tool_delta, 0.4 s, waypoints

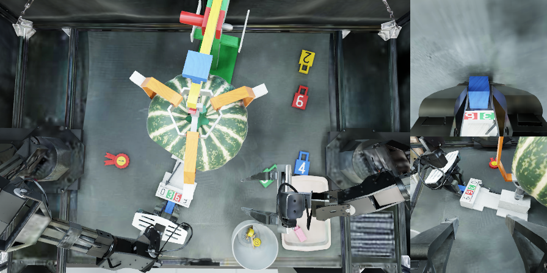R 99 666 -84, -90 44 1, 1 0 100, 61. L -106 840 -140, 11 94 33, -94 -1 34, 22. Camera 853, 0 100 9, 100 0 0

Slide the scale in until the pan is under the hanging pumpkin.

R500500500500500500501 L462500509501499500489
